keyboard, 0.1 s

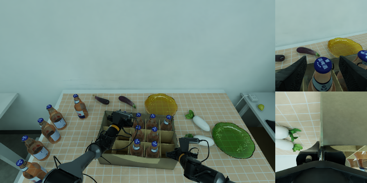R 216 757 323, 3 77 63, -100 0 5, 4. L -65 692 510, 32 27 91, 94 -1 -33, 62. Camera 905, 1 71 71, 100 -1 0

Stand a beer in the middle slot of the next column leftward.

R> x4 L> d1 r6 w2 i1 z2
